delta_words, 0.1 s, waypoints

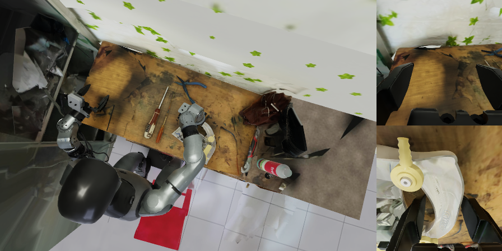R 52 913 78, 13 98 -14, 61 3 80, 43. L -355 773 186, 49 28 83, 86 -3 -50, 82. Camera 940, 0 100 7, 100 0 0

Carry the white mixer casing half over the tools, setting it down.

R right 9 up 3 near 2 tipnear 5 cw 1 tipright 8 open 1 L right 0
